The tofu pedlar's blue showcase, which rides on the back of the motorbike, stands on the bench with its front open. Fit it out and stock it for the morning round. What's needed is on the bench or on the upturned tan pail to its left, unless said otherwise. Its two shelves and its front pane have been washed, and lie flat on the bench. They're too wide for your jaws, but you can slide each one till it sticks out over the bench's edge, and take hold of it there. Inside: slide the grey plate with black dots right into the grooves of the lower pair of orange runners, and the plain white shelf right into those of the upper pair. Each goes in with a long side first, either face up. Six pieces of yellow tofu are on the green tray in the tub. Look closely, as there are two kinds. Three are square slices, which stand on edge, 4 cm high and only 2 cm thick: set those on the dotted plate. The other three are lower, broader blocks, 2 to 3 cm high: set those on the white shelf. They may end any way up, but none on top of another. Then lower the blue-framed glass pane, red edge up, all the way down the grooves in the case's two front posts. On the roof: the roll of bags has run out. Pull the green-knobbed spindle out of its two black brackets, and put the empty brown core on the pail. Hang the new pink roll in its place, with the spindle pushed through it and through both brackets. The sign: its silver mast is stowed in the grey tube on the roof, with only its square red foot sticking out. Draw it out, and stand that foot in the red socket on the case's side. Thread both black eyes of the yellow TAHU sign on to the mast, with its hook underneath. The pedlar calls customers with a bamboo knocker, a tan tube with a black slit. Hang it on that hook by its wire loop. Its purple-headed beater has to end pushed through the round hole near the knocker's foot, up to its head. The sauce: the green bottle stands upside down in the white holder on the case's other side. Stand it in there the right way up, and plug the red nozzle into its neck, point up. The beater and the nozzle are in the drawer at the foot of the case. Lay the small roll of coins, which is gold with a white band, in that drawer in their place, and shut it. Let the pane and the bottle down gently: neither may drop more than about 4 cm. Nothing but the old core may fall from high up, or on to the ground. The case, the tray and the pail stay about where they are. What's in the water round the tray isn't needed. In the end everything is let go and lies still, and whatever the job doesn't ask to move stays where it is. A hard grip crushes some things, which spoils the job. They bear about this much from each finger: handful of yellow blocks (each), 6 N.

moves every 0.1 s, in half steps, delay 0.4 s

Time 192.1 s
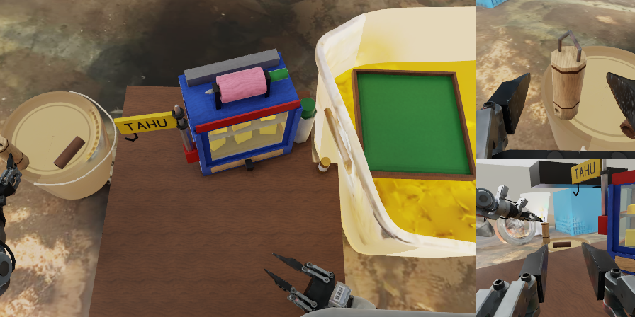C566 R508703289415487551552499586033e610670182 L359713352470537588595501532068e379635210

L488526546
L489522544
L488518530
L491512521
L495506511500500500460
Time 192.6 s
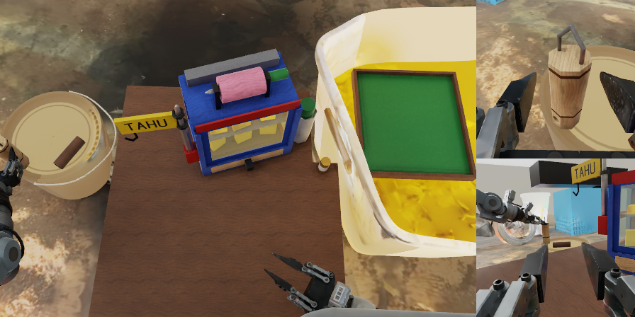C566 R508703289415487551552499586033e610670182 L357718360467538586594501535057e378640217

L499502504500500500460
L498500500500500500460
L500500500500500500460
L500500500500500500460
L500500500500500500460
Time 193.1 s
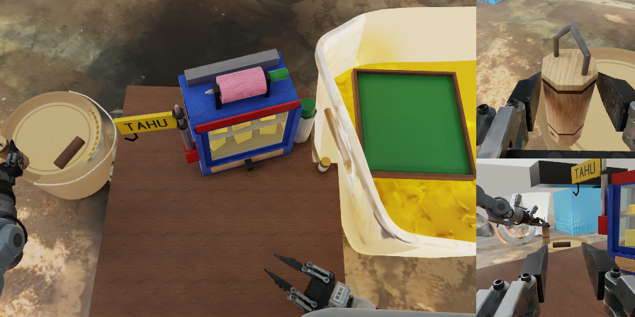C566 R508703289415487551552499586033e610670182 L355721365466538586593501536044e380645222

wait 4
R501494506493498495500 L500480500
R499488510487496490500 L500462500
R501470520476494483500 L524446499501514504490
R499460526467490476500e551468520 L550444494499528506490
R498446529466488474500 L574454482495540509490
